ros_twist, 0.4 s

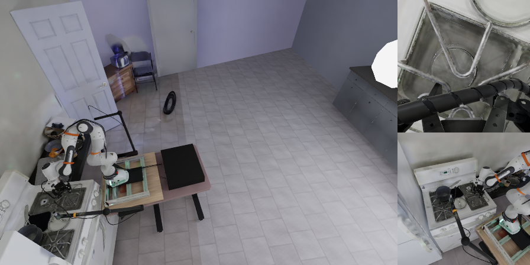R 370 144 64, -6 22 -97, 97 25 0, 70. Camera -526 1364 1767, -19 -69 -70, -96 26 0

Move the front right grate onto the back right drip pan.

twist: {linear: {x: 0.233, y: -0.029, z: 0.000}, angular: {x: 0.00, y: 0.01, z: 0.01}}
gripper: {position: 0.055}
